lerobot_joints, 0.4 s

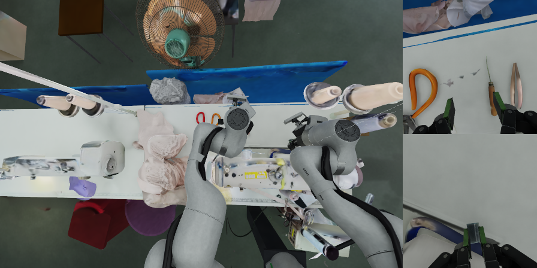R joints -10 36 7 -101 -5 130 -33, 635 -290 46, -10 1 -99, 55 -83 -6, 17. L joints -14 53 -6 -73 5 131 -16, 734 9 48, 8 -4 -100, -6 -100 3, 63. Camera 635 86 902, 5 10 -99, 0 -100 -10
{"right_j1.pos": -9.8, "right_j2.pos": 35.6, "right_j3.pos": 6.9, "right_j4.pos": -100.8, "right_j5.pos": -5.2, "right_j6.pos": 130.3, "right_j7.pos": -32.8, "right_grip.pos": 19, "left_j1.pos": -14.0, "left_j2.pos": 52.5, "left_j3.pos": -5.6, "left_j4.pos": -73.0, "left_j5.pos": 5.1, "left_j6.pos": 130.5, "left_j7.pos": -16.1, "left_grip.pos": 72}

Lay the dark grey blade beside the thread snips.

{"right_j1.pos": -6.1, "right_j2.pos": 36.1, "right_j3.pos": 6.1, "right_j4.pos": -99.1, "right_j5.pos": -3.8, "right_j6.pos": 128.3, "right_j7.pos": -22.5, "right_grip.pos": 0, "left_j1.pos": -11.1, "left_j2.pos": 49.1, "left_j3.pos": -4.5, "left_j4.pos": -81.6, "left_j5.pos": 6.5, "left_j6.pos": 140.1, "left_j7.pos": -12.7, "left_grip.pos": 82}
